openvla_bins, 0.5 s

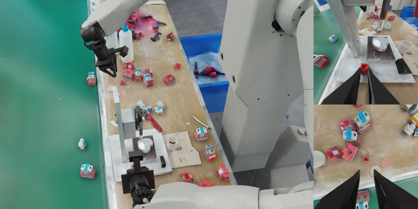R -183 -138 1499, 36 68 64, -7 71 -71, 33. L -72 220 1178, -17 -27 95, 98 -13 14, 18. Camera 1027, 0 -71 -71

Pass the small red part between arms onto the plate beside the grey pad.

131 132 132 128 128 128 95 127 128 129 129 128 128 36
